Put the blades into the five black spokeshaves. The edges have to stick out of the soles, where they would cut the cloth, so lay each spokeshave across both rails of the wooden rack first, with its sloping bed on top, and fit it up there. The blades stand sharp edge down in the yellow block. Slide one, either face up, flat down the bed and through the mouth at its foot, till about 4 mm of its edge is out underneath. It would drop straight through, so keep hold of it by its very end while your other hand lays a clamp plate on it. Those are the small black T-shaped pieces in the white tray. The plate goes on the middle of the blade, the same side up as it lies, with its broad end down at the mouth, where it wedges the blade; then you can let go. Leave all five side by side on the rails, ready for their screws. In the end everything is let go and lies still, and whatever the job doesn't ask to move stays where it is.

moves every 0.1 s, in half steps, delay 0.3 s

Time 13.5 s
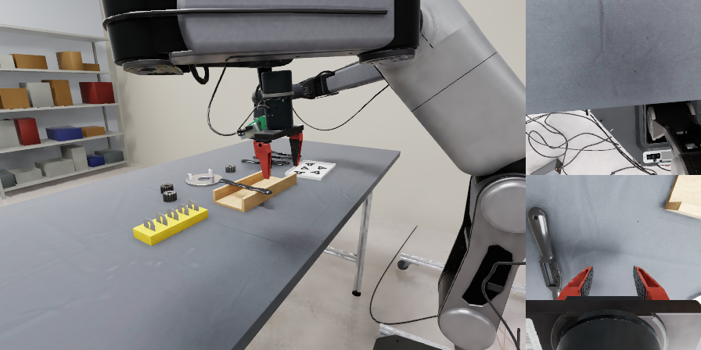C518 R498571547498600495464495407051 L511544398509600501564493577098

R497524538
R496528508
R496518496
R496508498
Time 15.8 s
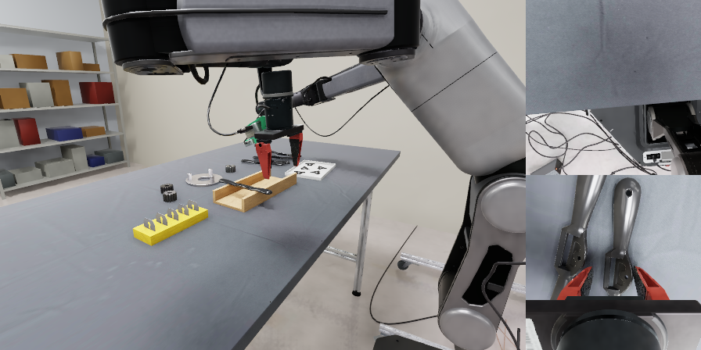C518 R501584571500600497475497403051 L511544398509600501564493577098

R504508500500500500472
R504508500500500500485
R504508498498500500490
R504510498498500498489
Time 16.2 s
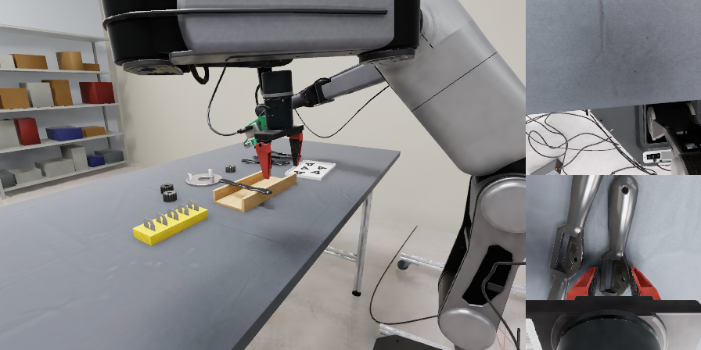C518 R501586571499600497475497403037 L511544398509600501564493577098

R504510500500500498490
R506510500
R506510498
R506510498
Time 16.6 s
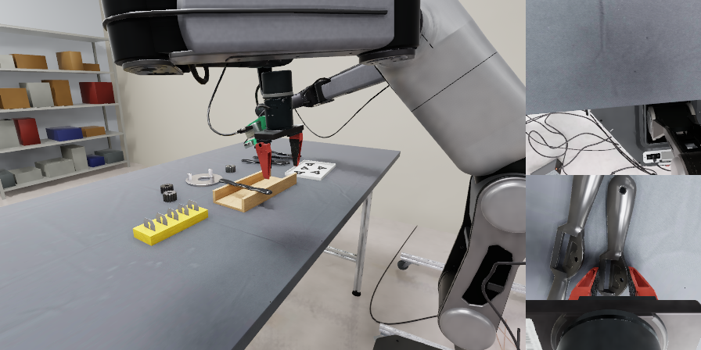C518 R501586571499600497475497403035 L511544398509600501564493577098

R506510498
R506510498
R506510498
R506508498
R506508498
R506508498
R506508498
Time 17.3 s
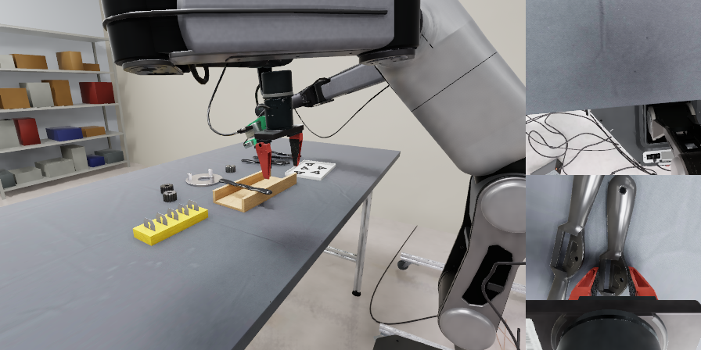C518 R500586571499600497475497403035 L511544398509600501564493577098

R506508498
R506508498
R506508498
R506500498
R504492498
R502472498
R500454500
R494432496
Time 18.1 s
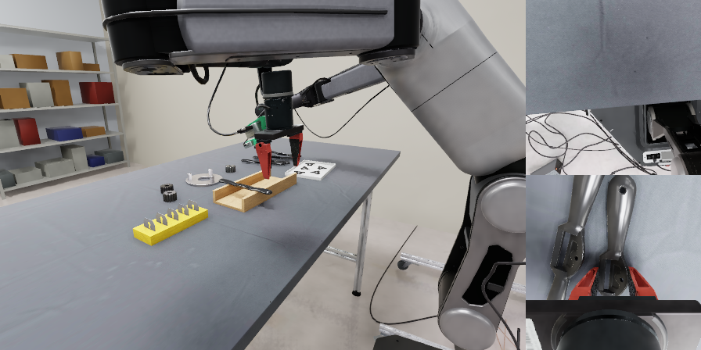C518 R500586571500600498475498403035 L511544398509600501564493577098

R484414493500504506490
R477410471502506506490
R482420449502508504490
R483436417502506504490
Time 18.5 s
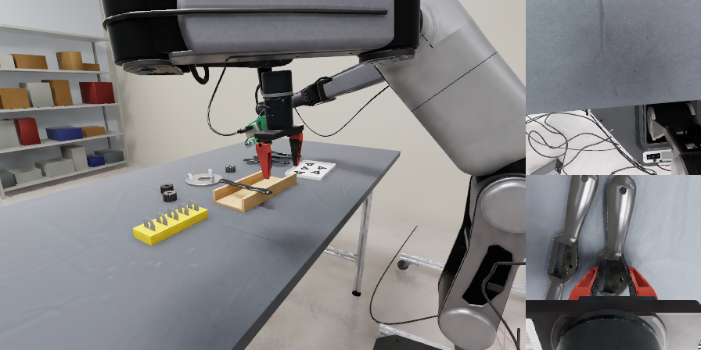C518 R503584567503600496475497403035 L511544398509600501564493577098

R480442399504508504490
R480446391504508504490
R480448387504506504490
R478454383504506504490
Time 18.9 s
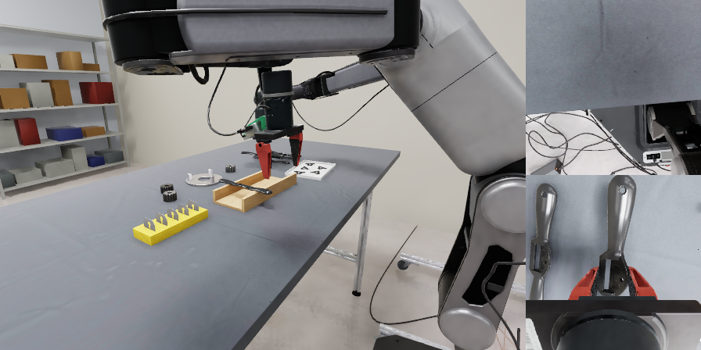C518 R501573555502600496468497405035 L511544398509600501564493577098

R475458377504506504490
R475466375504506504490
R475472375502506504490
R477480373502506504490
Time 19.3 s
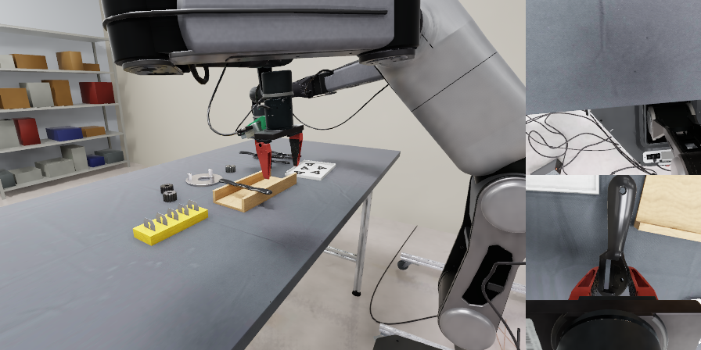C518 R500567528502600497458498409035 L511544398509600501564493577098

R479488371504508504490
R481494369504506502490
R481496369502504502490
R482502387502504502490
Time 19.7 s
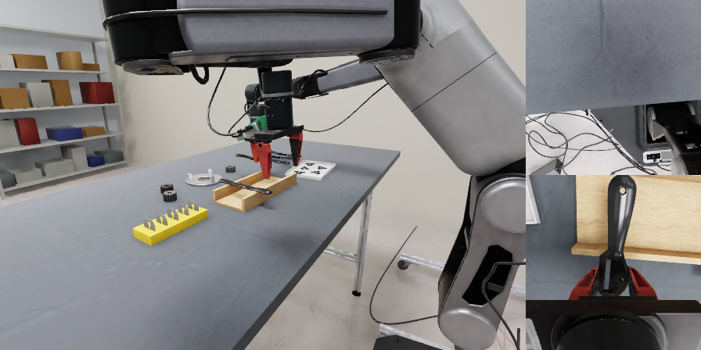C518 R497565503501600498449499414035 L511544398509600501564493577098

R484510405502504502490
R486520438
R487526462
R489524486
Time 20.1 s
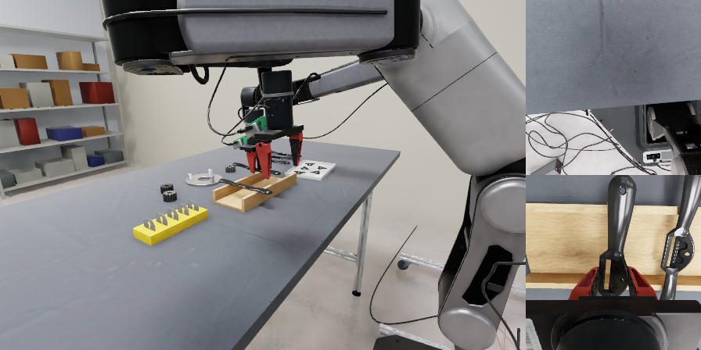C518 R495568479501600499444500417035 L511544398509600501564493577098

R490522502
R490510506
R488502510
R488500510
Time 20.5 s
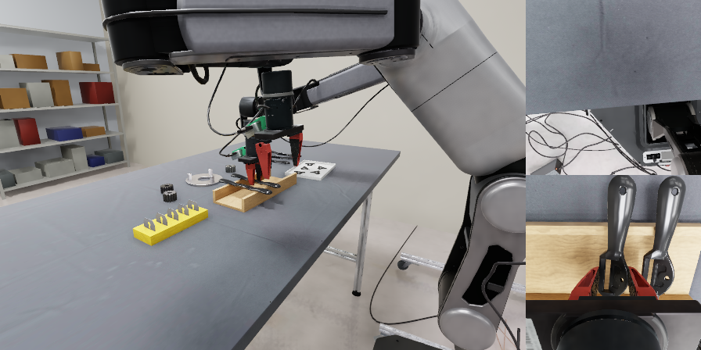C518 R495575471502600499443500418035 L511544398509600501564493577098

R488500510
R488500510
R488500510
R488500510
R488500510
R488500510
R488500510
R488500510502504504514
R488500510502504504510
R492492508502502502505
R490482508
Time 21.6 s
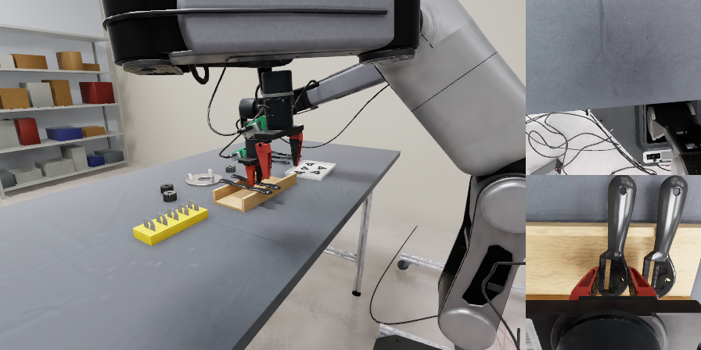C518 R495575471502600499444500417035 L511544398509600501564493577098

R490466510
R490452512
R494446542502500502510
R499450570502500502510
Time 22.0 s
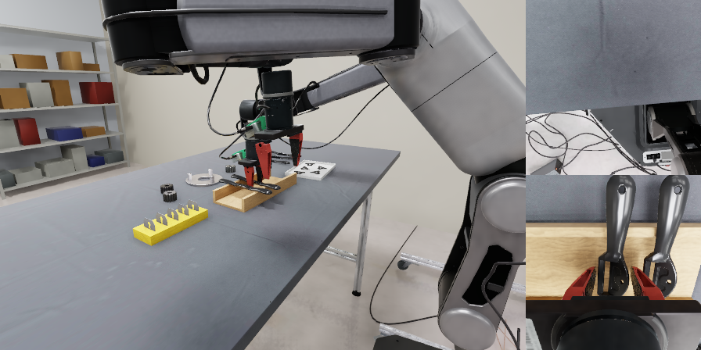C518 R495576471501600499443500418044 L511544398509600501564493577098

R504464612502502502506
R511476634
R516484652502506504500
R516484654502506504500
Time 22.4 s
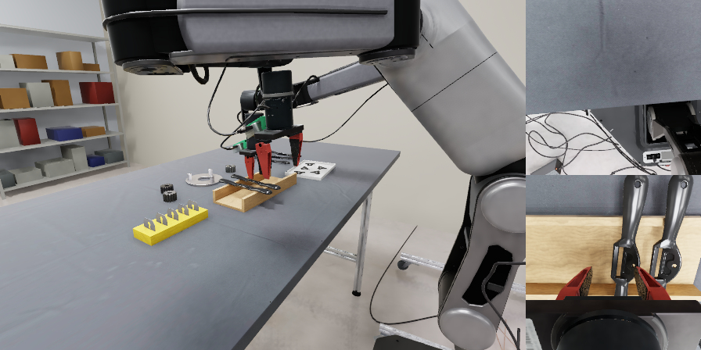C518 R495569478501600499444500417053 L511544398509600501564493577098

R518484653
R516482652
R516486652500506502500
R516488652500506502500
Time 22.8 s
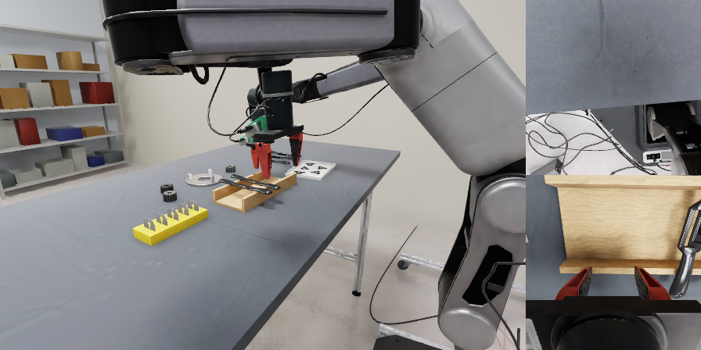C518 R499569500501600499444499417054 L511544398509600501564493577098

R518492651500506502500
R516494652500506504500
R518496649502508504500
R518496647502508502500
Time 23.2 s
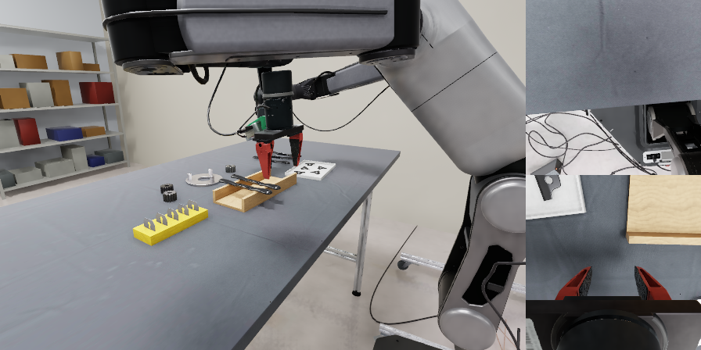C518 R504569531501600498445499416054 L511544398509600501564493577098

R517498643500506502500
R515498642500506504500
R512506616500506504500
R507514592500506502500
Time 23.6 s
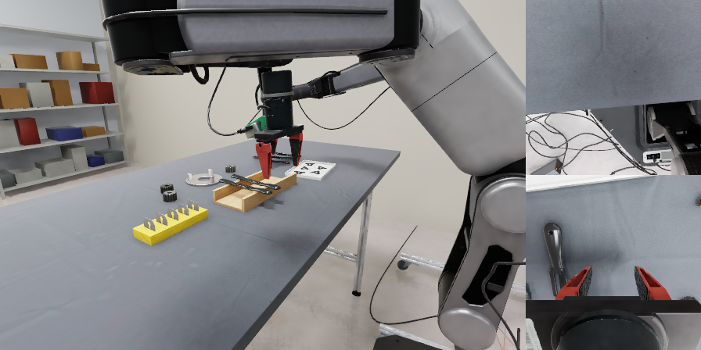C518 R508572558500600498445498417054 L511544398509600501564493577098

R500520548
R489520514
R486508499
R488498500
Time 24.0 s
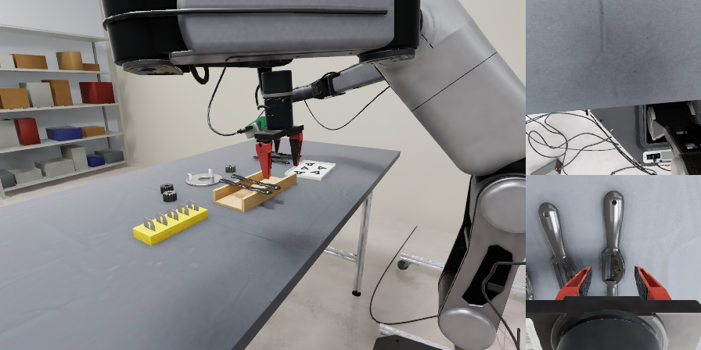C518 R513576580500600498443498418054 L511544398509600501564493577098

R490490504
R490486504
R490486504
R490486504
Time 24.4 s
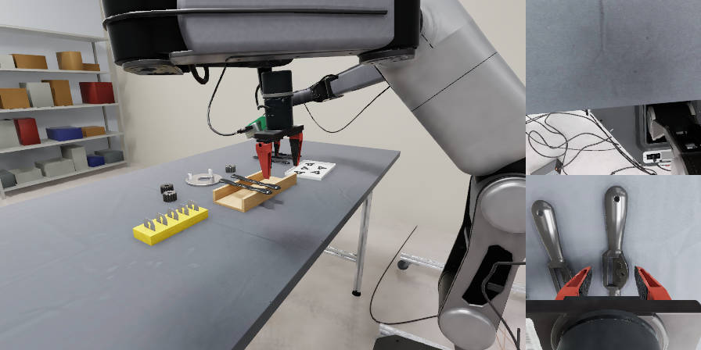C518 R512580580500600497443498418054 L511544398509600501564493577098

R490486504
R490486504
R490486504
R492488504
R494490504
R496492504
R498496502
hold
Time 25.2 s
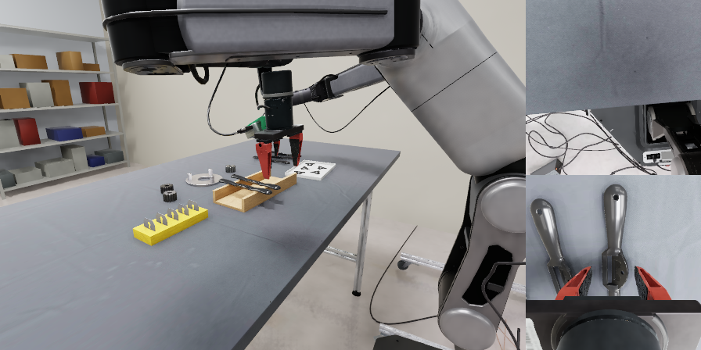C518 R512579580500600497443498418054 L511544398509600501564493577098

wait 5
R500508500
R500516498
R500530496
R500542496
R504542496
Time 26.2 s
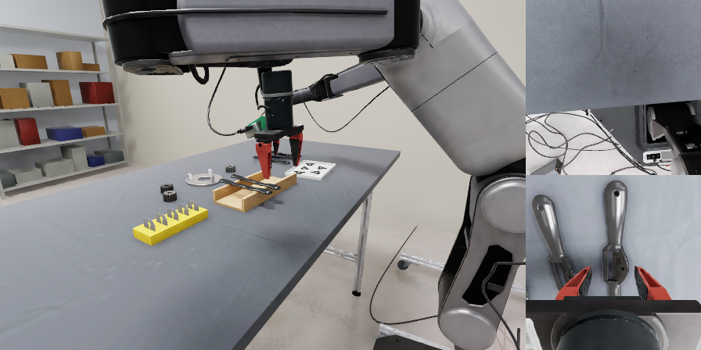C518 R511579581499600497443497418054 L511544398509600501564493577098

R502536494
R502524496
R502516496
R502512498500500500469
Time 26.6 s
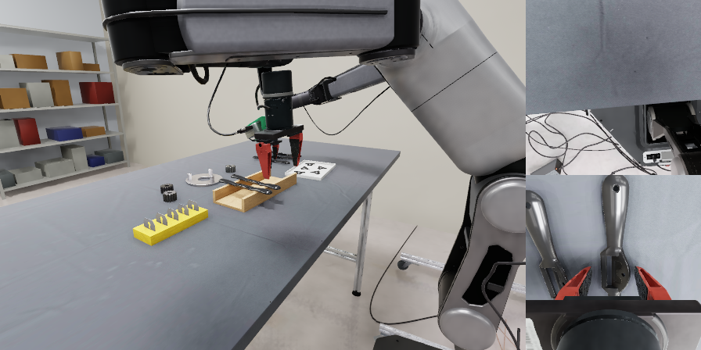C518 R510584581499600498442497418054 L511544398509600501564493577098

R504512496500500500469
R506512494498500498482
R506512494498500498489
R506512494500500498489
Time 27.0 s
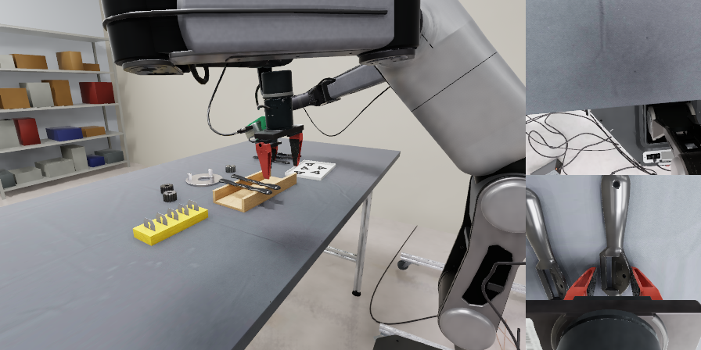C518 R510586581498600498442497418038 L511544398509600501564493577098

R506514494500500498489
R508514494
R508514494
R506512494
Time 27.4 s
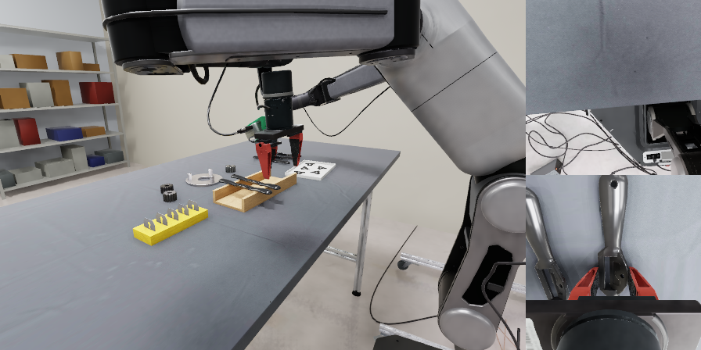C518 R510586581498600498442497418035 L511544398509600501564493577098

R506512494
R508514494
R508514494
R508512494
R506512494
R506514494
R508514494
R506512494
R506512494
R508514494
R508514494
R508514494
R508512494
R506512494
R506514494
R508514496
R506512494
R506514494
R508514494
R508512494
R508514496
R506514494
R506506494
R506498494
R508480496
R506462498
R502442494
R495428486
R495434460
R496444440
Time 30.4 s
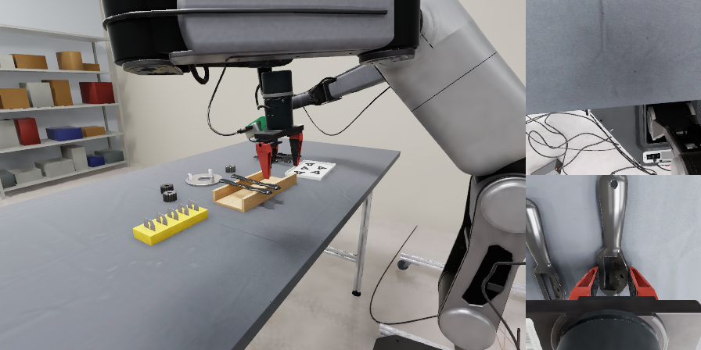C518 R511583578500600496443497418035 L511544398509600501564493577098

R495454412
R490460396
R488464384504496500490
R488466382
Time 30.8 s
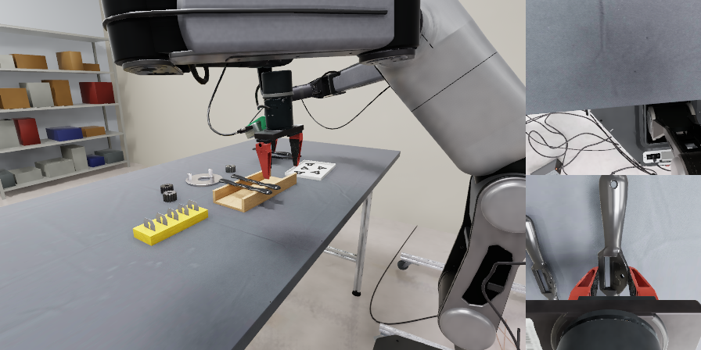C518 R509572567499600496441497419035 L511544398509600501564493577098

R485470378502494500490
R481474375502494502490
R481482373504496502490
R483488371502494500490
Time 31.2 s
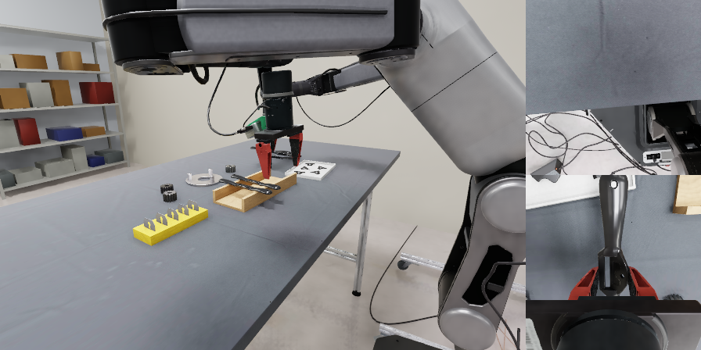C518 R508566544500600498440498420035 L511544398509600501564493577098

R485498368502494500490
R487504366
R489510366502494500490
R487510368502494500490
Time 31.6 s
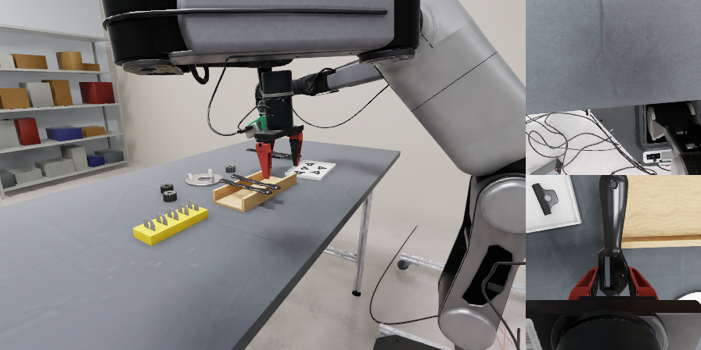C518 R504563520500600499440499420035 L511544398509600501564493577098

R490518386500494500490
R492526400500494500490
R497536432
R498540456
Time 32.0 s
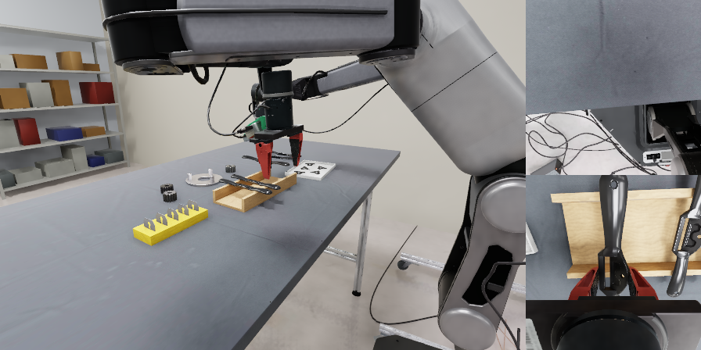C518 R502565498501600500440500420035 L511544398509600501564493577098

R499538482
R500534496
R500522502
R500512500
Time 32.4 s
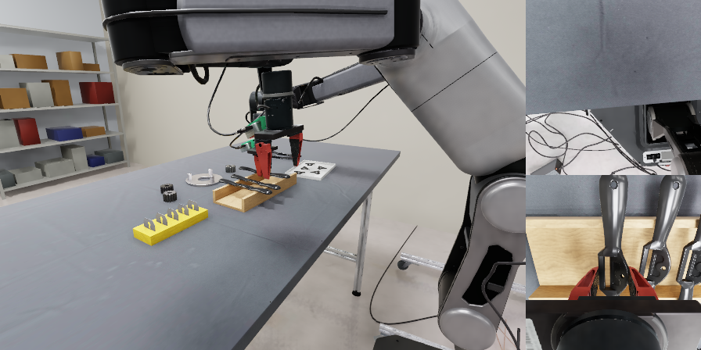C518 R501572483501600499443500418035 L511544398509600501564493577098

R498504500
hold
hold
hold
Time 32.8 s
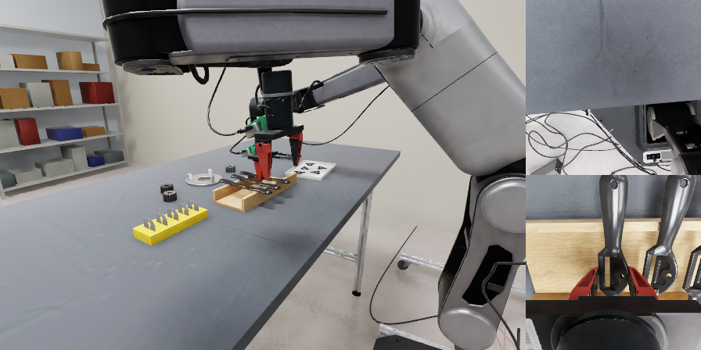C518 R501575483501600500442501419035 L511544398509600501564493577098

hold
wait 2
R500500500500500500514
R500502500500500500509
R500498500500500500505
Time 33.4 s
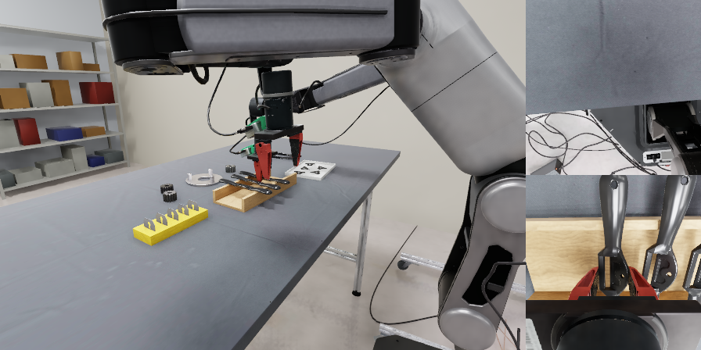C518 R501575483501600500442501419035 L511544398509600501564493577098

R502496500
R502478500
R504462502
R507454530500498502510
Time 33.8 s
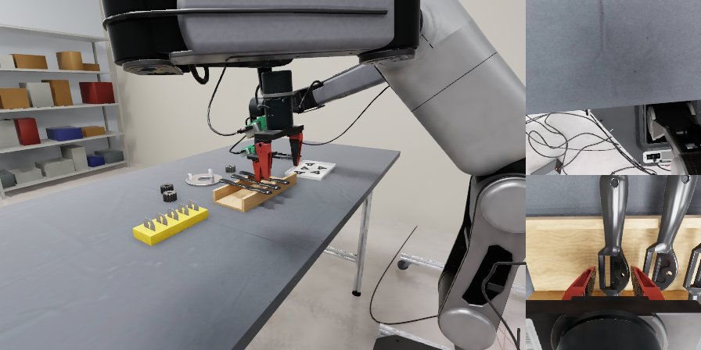C518 R501576483500600501442501419044 L511544398509600501564493577098

R512458560502498502510
R520474603502500502505
R523486629502500504500
R529494647502502504500
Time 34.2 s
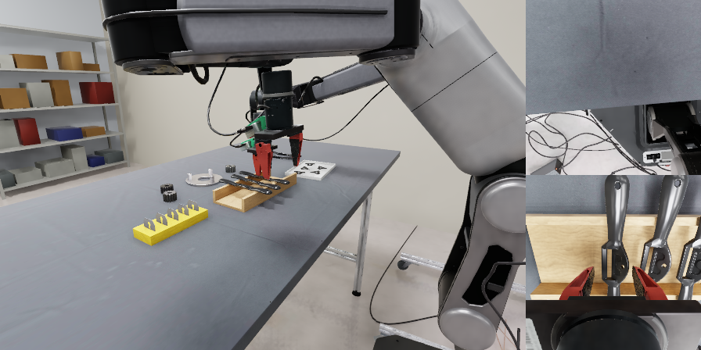C518 R501569486500600500443500418051 L511544398509600501564493577098

R532496651502502504500
R532496649500502504500
R530496649500502504500
R530498651502504504500
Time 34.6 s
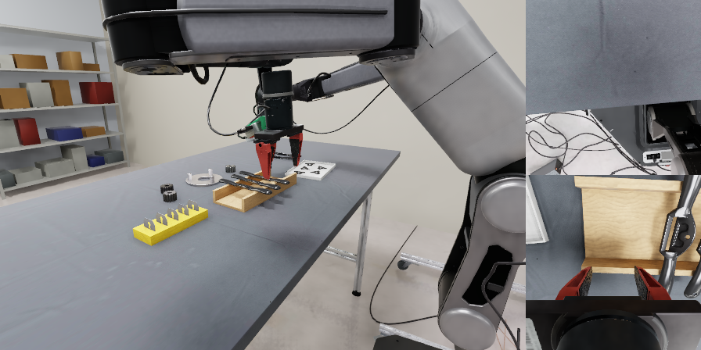C518 R505567509497600502447500415053 L511544398509600501564493577098

R530500649502504504500
R531506647500504504500
R531510645500504504500
R531510645500504504500
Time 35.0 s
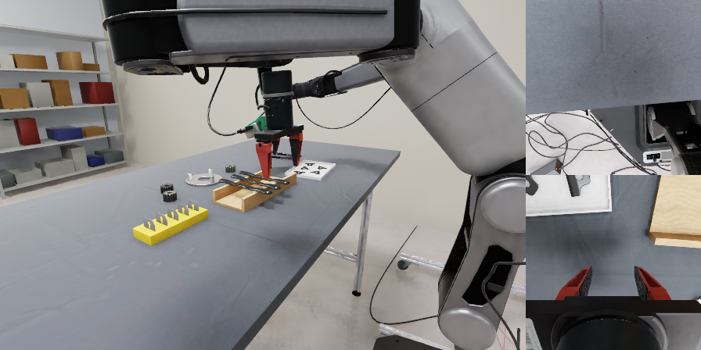C518 R510567538493600503450499413053 L511544398509600501564493577098

R531512641500502504500
R531514641500502504500
R529514639500504504500
R524522615500504504500
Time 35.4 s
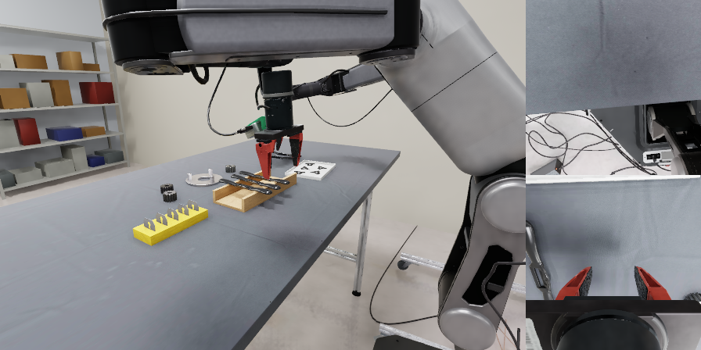C518 R514569563490599503452498412053 L511544398509600501564493577098

R517532589
R502538542
R492538512
R492526494
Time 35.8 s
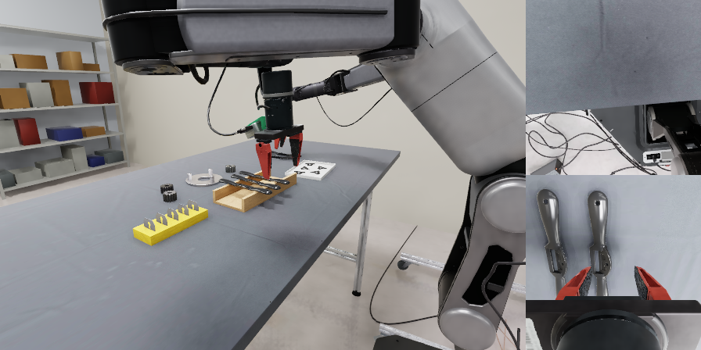C518 R520572593487599505453498412053 L511544398509600501564493577098

R496516492
R498506496
R498504496
R498502496
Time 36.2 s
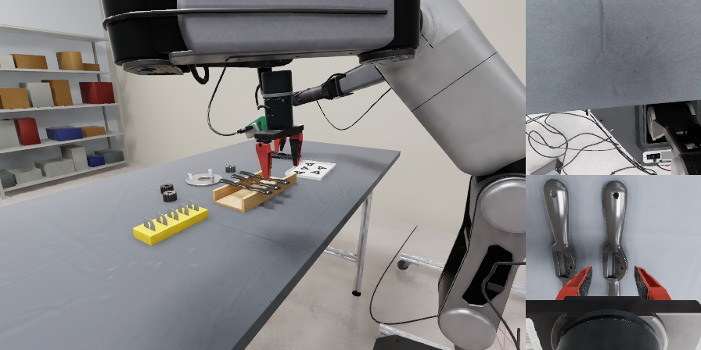C518 R520578597487599505452498412053 L511544398509600501564493577098

R500502496
R500502496
R500502496
R500502496
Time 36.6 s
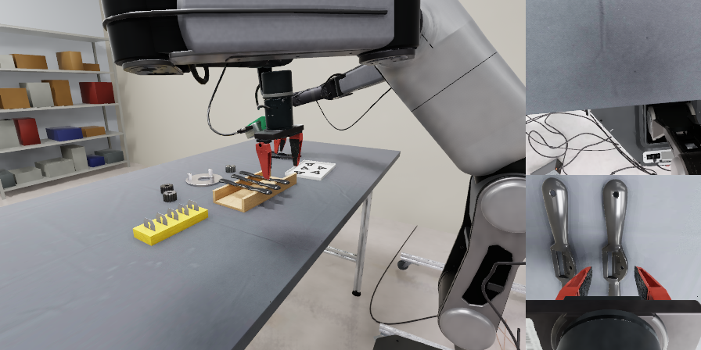C518 R520578597487599505452498412053 L511544398509600501564493577098

R500502496
R500502496
R500502496
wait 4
R498508500
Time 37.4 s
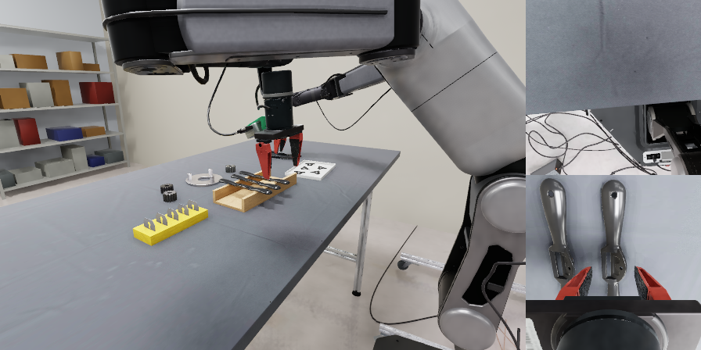C518 R520578597487599504452497412053 L511544398509600501564493577098

R498516498
R498530498
R494538498
R494536498
R494528496
R494516496
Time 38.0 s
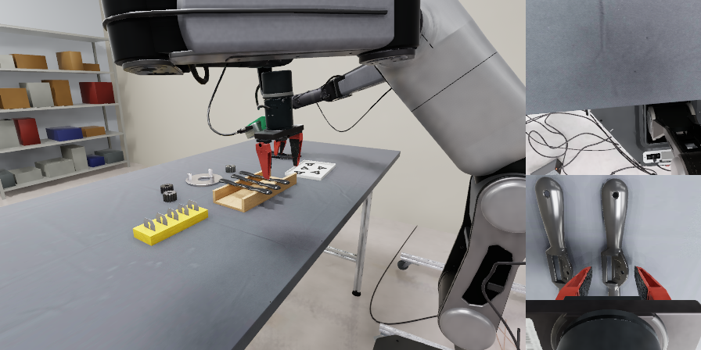C518 R520582598487599504452497412053 L511544398509600501564493577098

R496510498
R498512496500498500470
R500512494500498500470
R500512492498500498483
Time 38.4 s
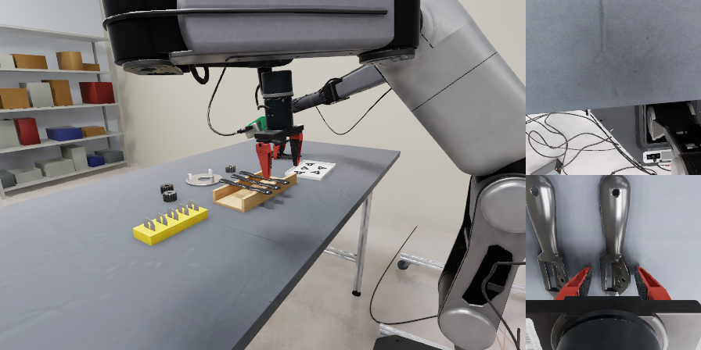C518 R519586598487599504452497412053 L511544398509600501564493577098

R502512492498500498490
R502512490498498498489
R502512492500498500489
R502512492
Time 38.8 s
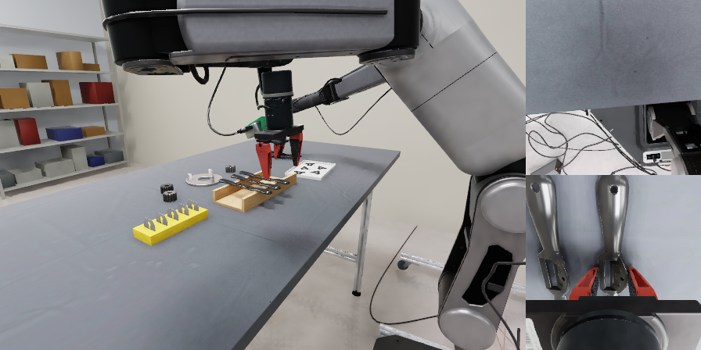C518 R518586598486599505452497412035 L511544398509600501564493577098

R502512492
R502512492
R502512492
R502512492
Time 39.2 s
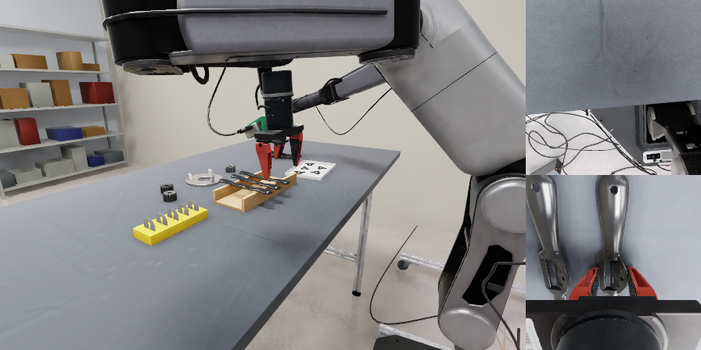C518 R518586598486599505452497412035 L511544398509600501564493577098

R502512492
R502512492
R502512492
R502504492
R502496494
R502480494
R500462498
R498442496
R492420502
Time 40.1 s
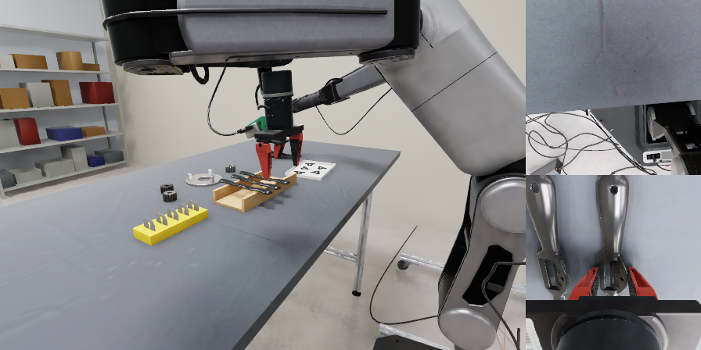C518 R518586598486599505453498412035 L511544398509600501564493577098

R491418484502502502490
R493428462
R491444430502502502490
R489452410
